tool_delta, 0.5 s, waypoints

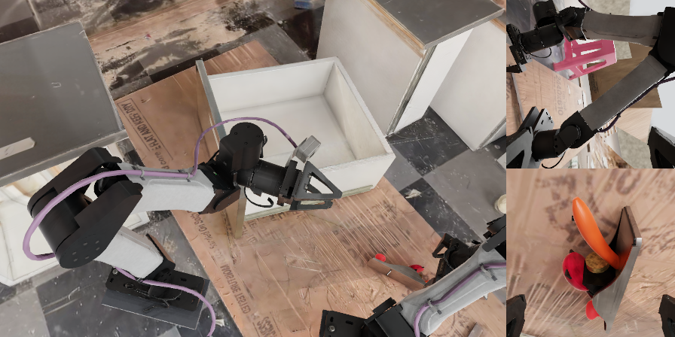R 431 913 262, -30 95 9, -46 -6 -88, 88. L 138 623 312, 94 7 -32, -1 -97 -25, 78. Camera 991, 0 86 52, 100 0 0

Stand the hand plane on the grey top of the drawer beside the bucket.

R500500556501501506501 L491500500498496502501
